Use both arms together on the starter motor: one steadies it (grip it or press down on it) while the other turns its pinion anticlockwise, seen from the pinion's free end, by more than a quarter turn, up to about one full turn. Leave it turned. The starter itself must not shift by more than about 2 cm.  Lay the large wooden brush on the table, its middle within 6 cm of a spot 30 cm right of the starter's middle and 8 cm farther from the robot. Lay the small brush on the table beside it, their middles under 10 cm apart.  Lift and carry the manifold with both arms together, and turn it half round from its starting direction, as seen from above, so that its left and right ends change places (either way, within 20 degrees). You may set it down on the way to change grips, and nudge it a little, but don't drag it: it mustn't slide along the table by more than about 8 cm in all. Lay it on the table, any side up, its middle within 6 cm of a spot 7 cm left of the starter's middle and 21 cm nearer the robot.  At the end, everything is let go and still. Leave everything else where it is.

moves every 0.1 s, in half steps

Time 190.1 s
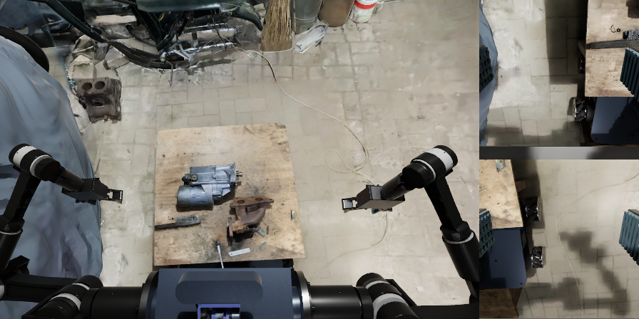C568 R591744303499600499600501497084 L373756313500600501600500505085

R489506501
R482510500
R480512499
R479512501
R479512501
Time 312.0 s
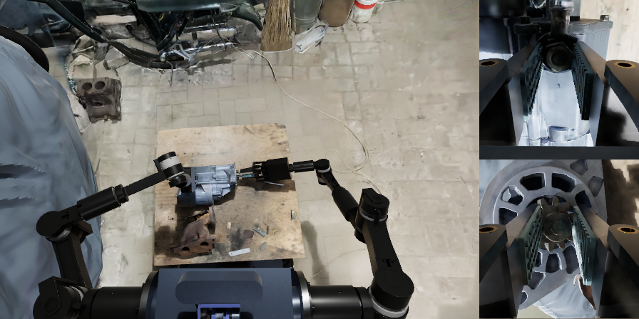C568 R493813360405530498527584452022 L441801351498594534495466594021

R500498500556482501500
R500498500556482501500
R499500502531492500500
hold
hold
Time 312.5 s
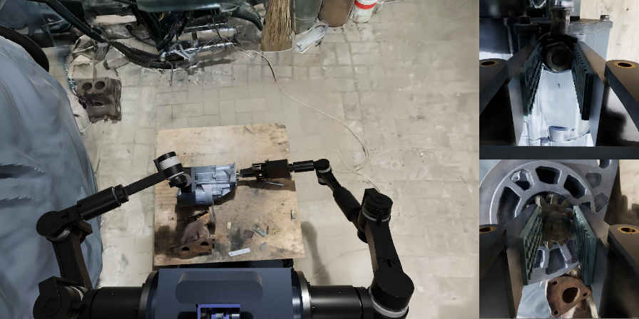C568 R493813361405530499530594483023 L441801351498594534495466594021

hold
hold
R498500499500500500516 L500500500500500500521
R500500500500500500516 L500500500500500500521
R500500500500500500514 L500500500500500500517
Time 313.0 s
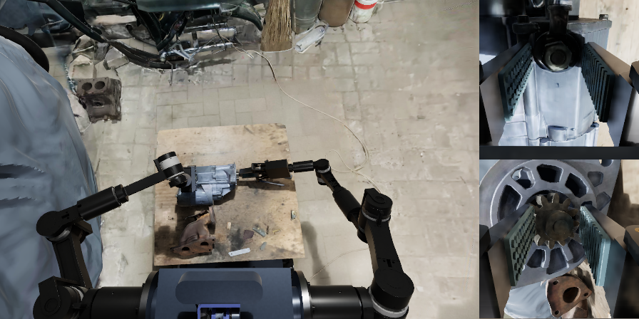C568 R492812360405530499530594483033 L441801351498594534495466594036

R500500500500500500506 L500500500500500500505
hold
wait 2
R508498499 L500490497
R517496501 L499482494
R519494502 L501480493
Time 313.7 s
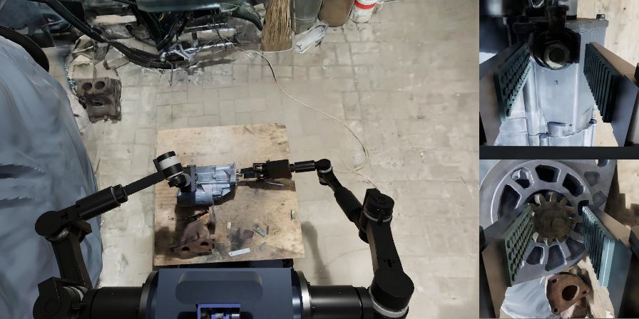C568 R494812360405530499530594483036 L441800351498594534496466594039

R517494501 L501482493
R517496501 L501484496
R514496501 L500486497
R509498502 L500490497
R509498502 L500492497
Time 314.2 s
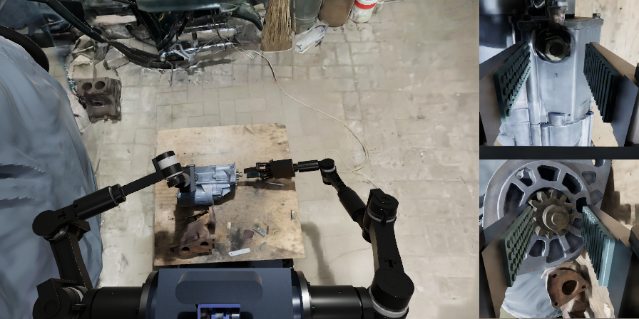C568 R498811360405530499530594483036 L441796350498594534496466594039

R508496499 L501490496
R510496500 L501490496
R509498502 L500492497
R507498501 L500492497
R506498499 L500492497
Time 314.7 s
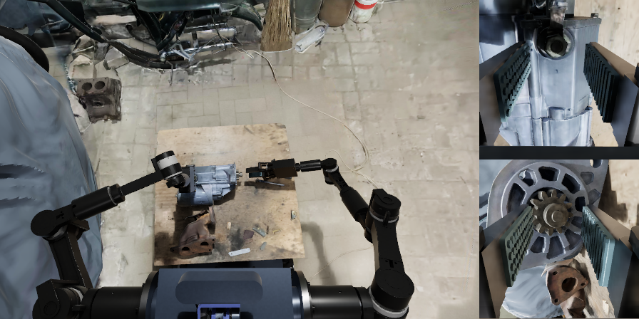C568 R500811360405530499530594483036 L442793349498594534496466594039

R507498501 L500494497
R507498501 L500494497
R504498501 L498496499
R504500501 L498496499
R506500499 L500496497
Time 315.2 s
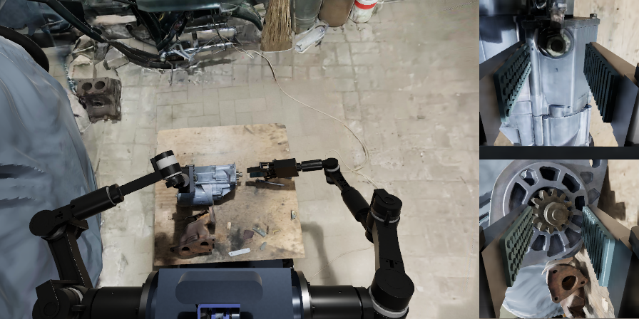C568 R501810361405530499530594483036 L441792348498594534496466594039

R504498498 L501496498
R506498502 L501496498
R504498501 L498494499
L498494499
R504500501 L501496498
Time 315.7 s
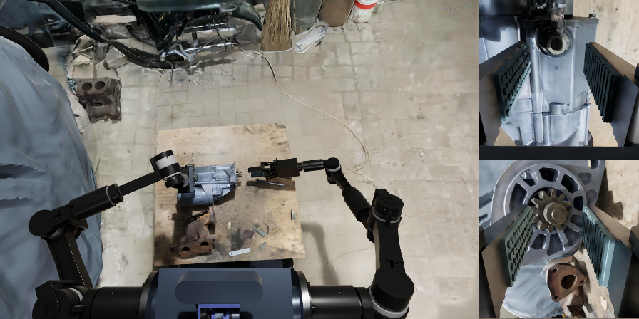C568 R502810361405530499530594483036 L441791348498594534496465594039

R504498501 L501496498
R504498501 L500496497
R504500501 L500496497
hold
hold
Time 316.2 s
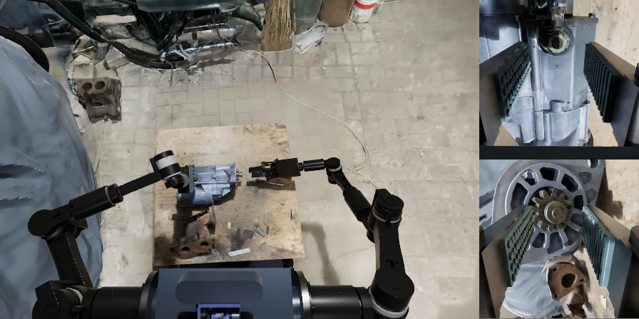C568 R503810361405530499530594483036 L442790348498594534496465594039

hold
hold
hold
hold
hold
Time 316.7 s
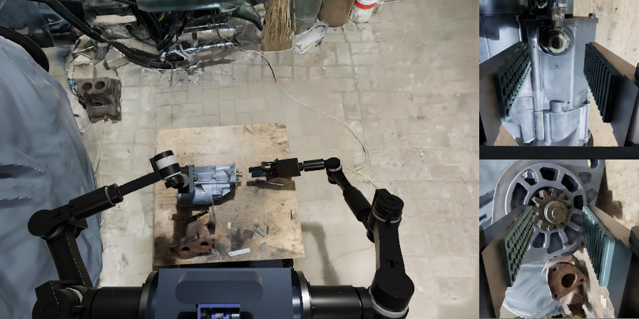C568 R503810361405530499530594483036 L442790348498594534496466594039

hold
hold
hold
hold
hold
